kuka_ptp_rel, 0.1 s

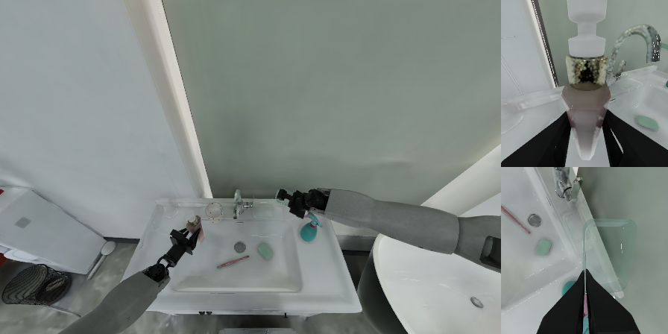R joints -61 -51 94 100 -43 -42 3, 587 -138 348, 43 24 -87, 86 -41 31, 2. L joints -10 53 -33 -91 43 -26 0, 501 306 291, 90 -40 -14, -41 -91 0, 42. Torso joints -112. Base. Camera 159 58 1039, 71 -1 -71, 0 -100 1

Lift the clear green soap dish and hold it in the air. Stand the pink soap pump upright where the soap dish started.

R: PTP_REL {A1 -0.62, A2 -0.82, A3 0.66, A4 1.13, A5 1.88, A6 1.76, A7 0.45}
R: GRIP(0.0)
L: PTP_REL {A1 -0.56, A2 -0.33, A3 -0.40, A4 -1.37, A5 -1.42, A6 0.53, A7 -2.12}
L: GRIP(20.1)
